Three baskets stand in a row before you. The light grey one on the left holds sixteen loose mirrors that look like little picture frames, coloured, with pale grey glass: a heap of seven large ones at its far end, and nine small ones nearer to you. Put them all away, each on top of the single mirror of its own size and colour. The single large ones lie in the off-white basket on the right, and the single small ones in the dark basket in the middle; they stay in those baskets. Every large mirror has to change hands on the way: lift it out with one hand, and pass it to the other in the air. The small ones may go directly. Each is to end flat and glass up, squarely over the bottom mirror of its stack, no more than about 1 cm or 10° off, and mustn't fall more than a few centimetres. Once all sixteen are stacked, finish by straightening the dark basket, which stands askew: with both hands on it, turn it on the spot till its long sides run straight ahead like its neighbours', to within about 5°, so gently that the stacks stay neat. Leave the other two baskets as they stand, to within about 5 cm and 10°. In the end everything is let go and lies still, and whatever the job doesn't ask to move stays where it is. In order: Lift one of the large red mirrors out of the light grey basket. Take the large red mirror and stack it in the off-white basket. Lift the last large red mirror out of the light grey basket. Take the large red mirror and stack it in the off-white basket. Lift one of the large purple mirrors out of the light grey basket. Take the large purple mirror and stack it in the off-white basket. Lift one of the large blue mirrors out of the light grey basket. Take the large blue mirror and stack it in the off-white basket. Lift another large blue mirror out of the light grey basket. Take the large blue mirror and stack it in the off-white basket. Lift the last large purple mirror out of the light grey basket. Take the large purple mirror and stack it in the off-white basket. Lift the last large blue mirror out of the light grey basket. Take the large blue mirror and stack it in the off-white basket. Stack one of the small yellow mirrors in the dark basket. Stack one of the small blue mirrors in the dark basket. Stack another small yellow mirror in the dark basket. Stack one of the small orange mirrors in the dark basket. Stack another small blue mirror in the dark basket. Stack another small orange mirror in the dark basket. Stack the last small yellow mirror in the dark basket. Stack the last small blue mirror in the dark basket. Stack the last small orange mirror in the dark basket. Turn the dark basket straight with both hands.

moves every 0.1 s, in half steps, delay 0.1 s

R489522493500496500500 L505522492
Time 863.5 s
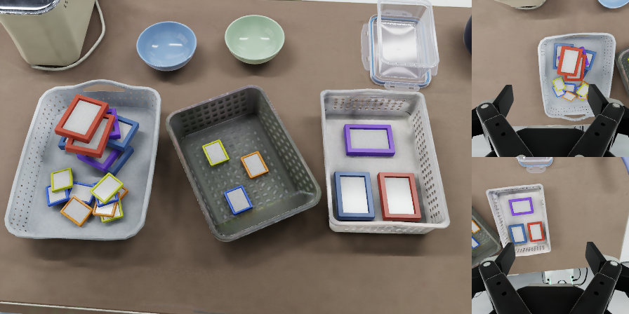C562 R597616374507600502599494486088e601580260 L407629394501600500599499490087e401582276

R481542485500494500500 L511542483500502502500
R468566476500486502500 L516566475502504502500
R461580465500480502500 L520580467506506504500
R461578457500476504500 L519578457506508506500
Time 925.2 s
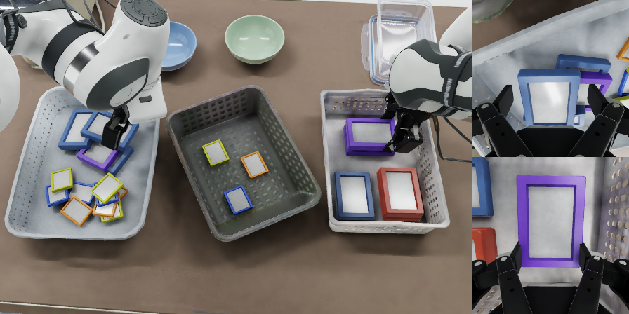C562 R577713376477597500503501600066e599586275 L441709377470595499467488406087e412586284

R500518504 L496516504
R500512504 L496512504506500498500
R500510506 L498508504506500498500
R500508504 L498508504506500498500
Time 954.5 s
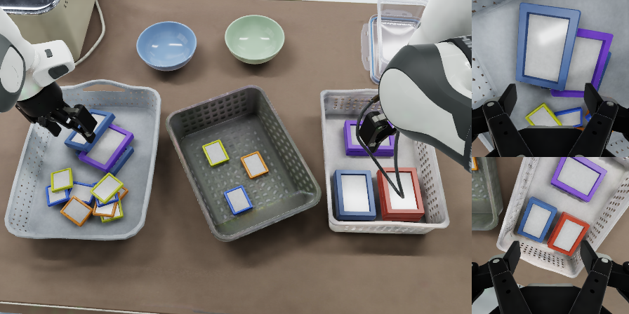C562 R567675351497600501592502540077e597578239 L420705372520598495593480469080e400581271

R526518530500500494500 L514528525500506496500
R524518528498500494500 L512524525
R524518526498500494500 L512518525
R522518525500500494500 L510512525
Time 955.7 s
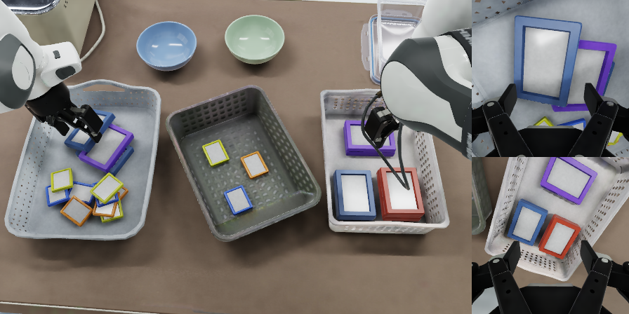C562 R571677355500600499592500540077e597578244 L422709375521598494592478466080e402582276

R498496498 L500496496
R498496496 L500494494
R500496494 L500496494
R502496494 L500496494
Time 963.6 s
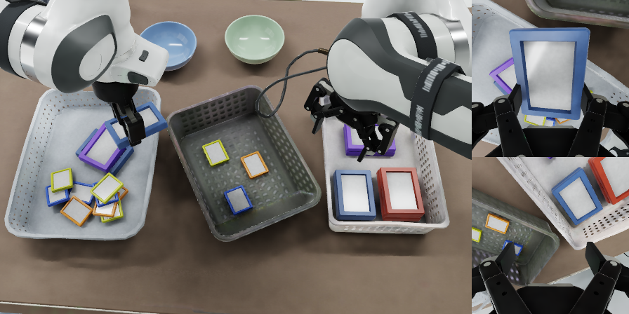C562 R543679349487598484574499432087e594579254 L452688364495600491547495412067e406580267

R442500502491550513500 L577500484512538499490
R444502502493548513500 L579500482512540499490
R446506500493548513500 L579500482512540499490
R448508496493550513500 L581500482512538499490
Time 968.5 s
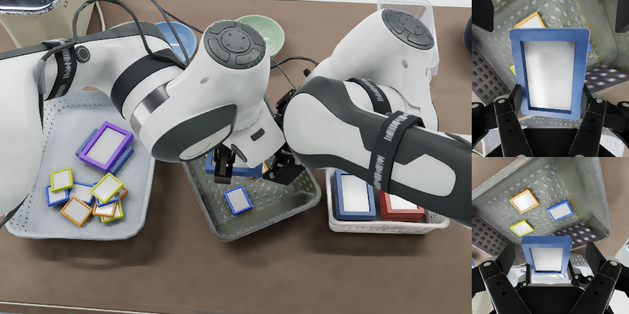C562 R512682347460592502492498400087e592579248 L495686351494599513491512401066e413581267

R481518517
R481518519
R481520521
R481520519
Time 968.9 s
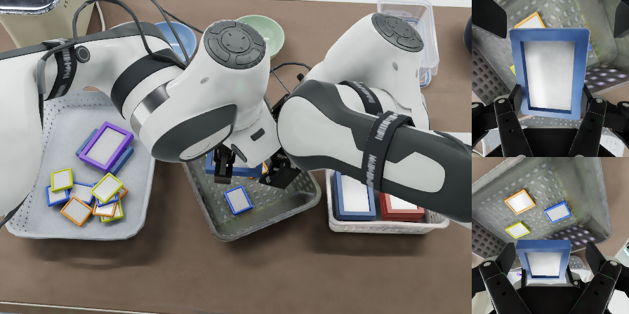C562 R511684346461592500493497400087e592579250 L495686351494599513491512401066e413581267

R483514519
R485510519
R487504519
R489502519
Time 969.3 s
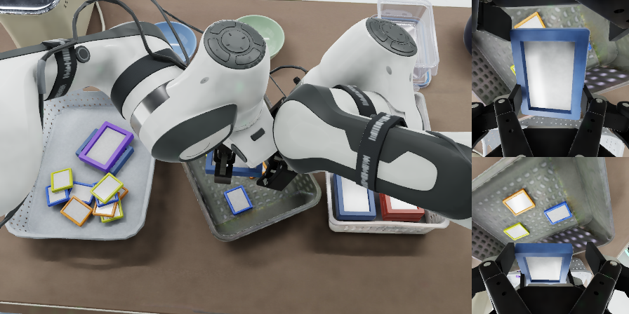C562 R510686346461592500493497400087e591579252 L495686351494599513491512401066e413581267

R489500519502502494500
R489502519502502494500
R489502515
R491502511
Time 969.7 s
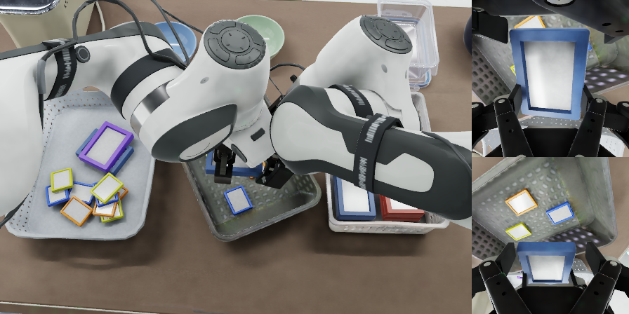C562 R509686348463593501492498400087e591580253 L495686351494599513491512401066e413581267

R497504508
R502502504
R504500502
R506498500
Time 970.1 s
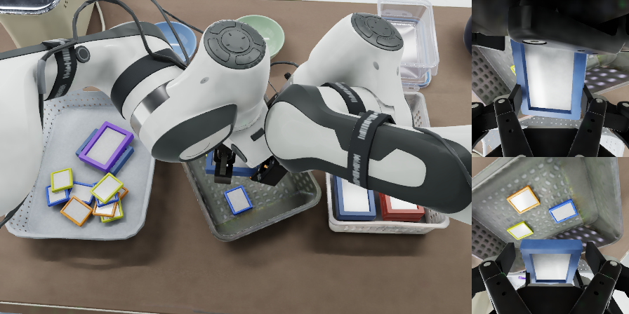C562 R508686349463593501492497400087e591580255 L495686351494599513491512401066e413581267

R506496498
R506496498
R506496498
R506496498
R504496498
R504496496
R502496496
R502496496
R504496496500500500463
R504496496500500500463
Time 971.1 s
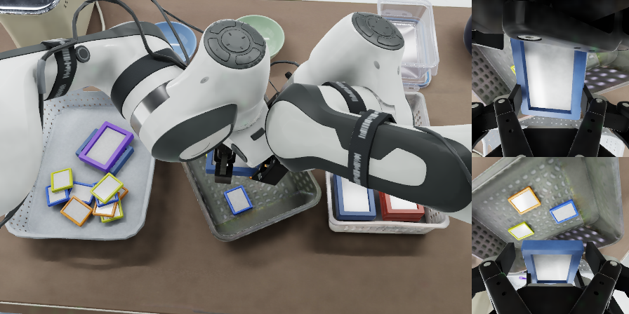C562 R508686349463593501492498400087e591580255 L495686351494599513491512401066e413581267

R504498496500500500464
R504500496500500500480
R504500498500500500485
R504500498500500500485
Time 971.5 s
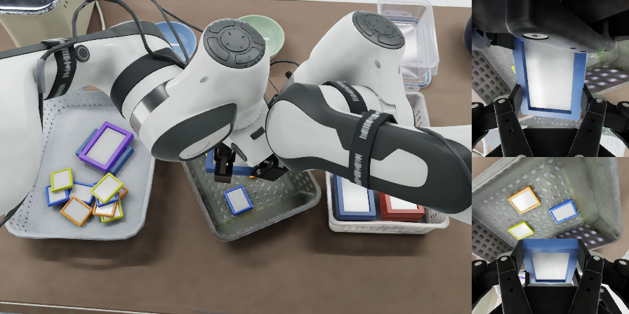C562 R508686349463593501492498400066e591580254 L495686351494599513491513401067e413581267

R504500498500500500485 L502502496498500500521
R504500498 L502502496498500500521
R504502498 L502502496498500500521
R502502496 L500502496498500500514
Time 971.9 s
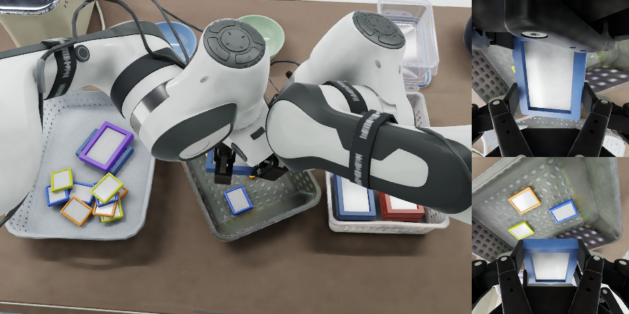C562 R509686349463593501492498400066e591580254 L495686351494599513491513401085e413581267

R500502496
R498502496
hold
hold
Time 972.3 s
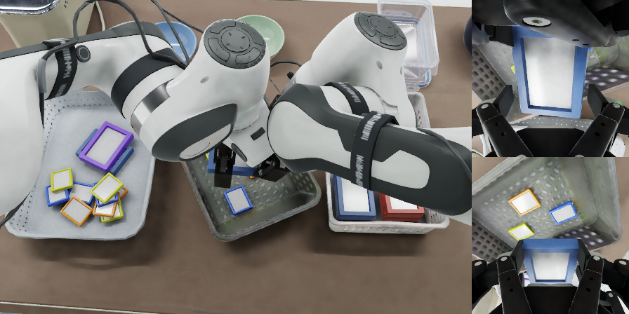C562 R509686349463593501492498400066e591580253 L495686351494599513491512401087e413581267

R522500498 L486492499
R548500499 L470484500
R562500500502482502490 L446480502498492498500
R568500499502468502490 L424476505498486496500
R562498500502458502490 L408478507497476492500
R554498502502454504490 L400486501497470490500
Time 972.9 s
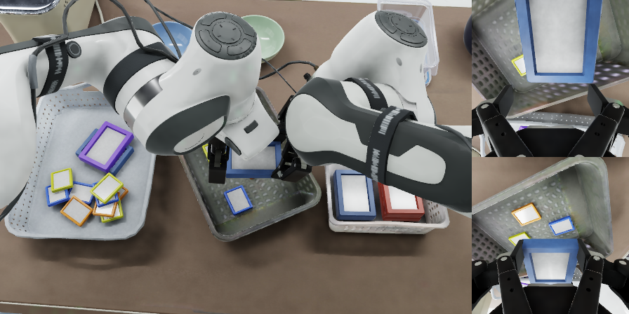C562 R520687349465594498504499400066e592579252 L490685354494599511497511401087e412581266

R546500505502452504490 L398494497497466490500
R543498507502452504490 L401498495499462490500
R541496511502450506490 L405502495501460488500
R543496515502450504490 L410504496501458488500
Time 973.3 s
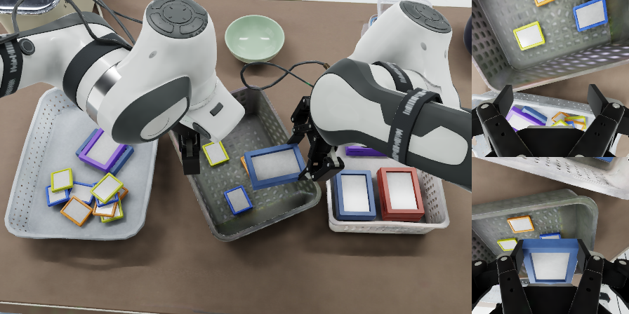C562 R528688348466594491529501404066e594579252 L476686356495600507514508401087e408580263

R545496519502448504490 L412504496503458486500
R548500523502448502490 L412504498505458486500
R548504525502448502490 L412504498505458486500
R546508527500448502490 L412504498505458488500
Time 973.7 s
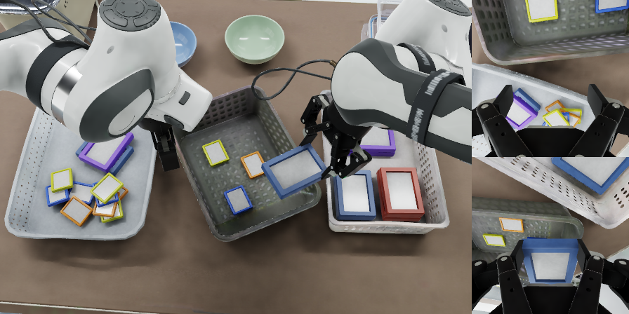C562 R536686347468593485552504415066e595579253 L465687357498600506533506406087e404579259

R546512529500448502490 L414504498505458488500
R546514533500448502490 L416504498507458487500
R546516533500448502490 L416504498507458485500
R548516533498448504490 L416504498507458485500
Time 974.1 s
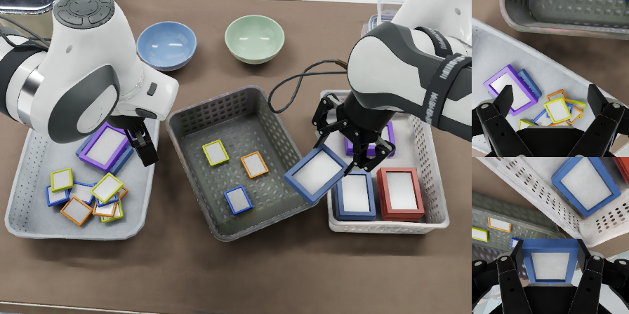C562 R544687348472594479572506431066e596580256 L453689360501600506551505414087e401579256

R548518533498446504490 L416506498509458485500
R548520533498446504490 L416508498509458487500
R546526533498448502490 L420516498509458487500
R544532533498448502490 L424520497509458487500
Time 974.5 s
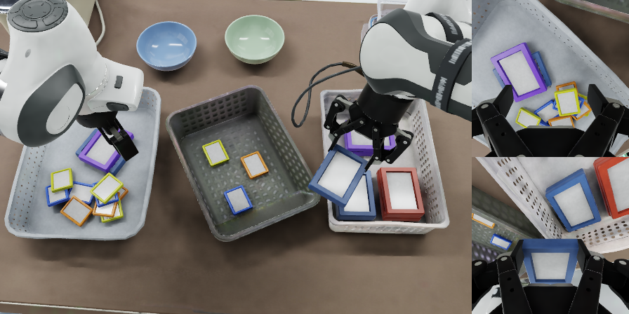C562 R552688349476593474587508452066e597581260 L442691362504600508567504426087e399579254

R540542531498448504490 L430532499509458487500
R536548529498446504490 L436540501509458487500
R528554528498448504490 L450546502509460489500
R518554527496454502490 L462550501509464489500
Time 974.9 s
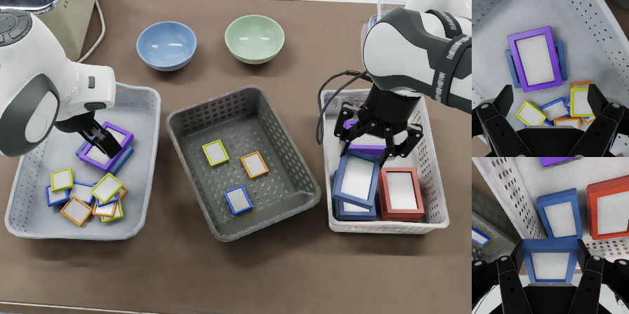C562 R558693350482594470596510476066e597582265 L432696364506599512580502440087e398579253

R510548525496462502490 L474546502507470491500
R504546524496472502490 L484544503506478494500
R498542522496480500490 L488538505504484496500
R496540522498486500490 L492534505504488496500
